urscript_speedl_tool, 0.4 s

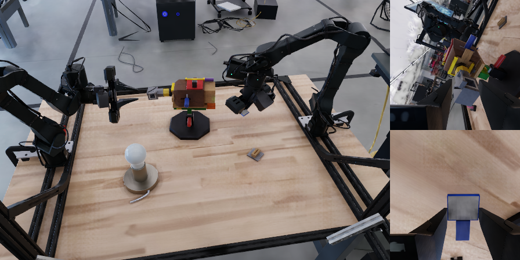R 182 650 805, -13 98 18, -75 2 -66, 33. L -207 546 756, 99 5 9, -1 93 -38, 28. Camera 726, 0 69 73, 100 0 0

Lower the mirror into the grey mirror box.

speedl(in_tool([0.021, 0.039, -0.035, 0.01, -0.18, -0.09]), a=5) # right
rq_move(255) # right
speedl(in_tool([0.019, 0.000, 0.002, 0.00, -0.07, -0.18]), a=5) # left
rq_move(168) # left
